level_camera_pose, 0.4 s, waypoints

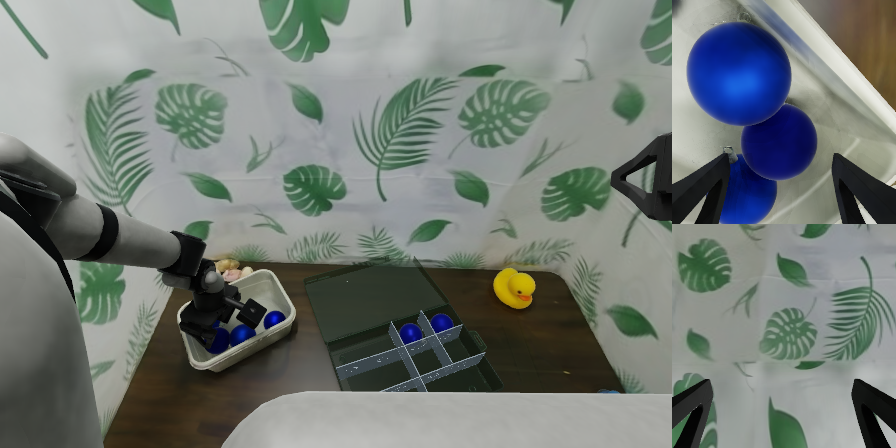R 320 192 254, 2 61 79, -100 0 3, 89. L -248 643 331, -9 98 -18, -28 -20 -94, 63. Base. Camera 708, 0 71 71, 100 0 0
R580548314502561579400500503089 L438661333491598482472480406063 B500500500

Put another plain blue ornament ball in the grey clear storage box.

L437669331491598482472480406064
